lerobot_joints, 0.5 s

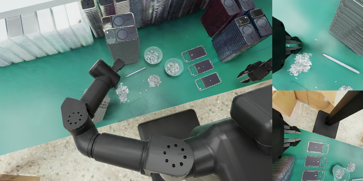R joints -40 -102 77 -134 -4 9 49, 208 -339 117, -7 25 -97, 96 27 0, 19. L joints -68 62 -94 -96 42 61 -28, 393 377 14, 0 0 -100, -80 -60 0, 12. Camera 127 293 968, 20 -6 -98, -27 -96 0
{"right_j1.pos": -40.3, "right_j2.pos": -102.4, "right_j3.pos": 76.8, "right_j4.pos": -133.5, "right_j5.pos": -4.3, "right_j6.pos": 9.3, "right_j7.pos": 48.6, "right_grip.pos": 18, "left_j1.pos": -67.8, "left_j2.pos": 61.6, "left_j3.pos": -93.9, "left_j4.pos": -95.9, "left_j5.pos": 41.6, "left_j6.pos": 61.4, "left_j7.pos": -27.8, "left_grip.pos": 11}

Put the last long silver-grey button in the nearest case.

{"right_j1.pos": -40.3, "right_j2.pos": -102.4, "right_j3.pos": 76.8, "right_j4.pos": -133.5, "right_j5.pos": -4.3, "right_j6.pos": 9.3, "right_j7.pos": 48.6, "right_grip.pos": 19, "left_j1.pos": -67.5, "left_j2.pos": 61.5, "left_j3.pos": -94.0, "left_j4.pos": -95.6, "left_j5.pos": 41.6, "left_j6.pos": 61.1, "left_j7.pos": -27.7, "left_grip.pos": 0}
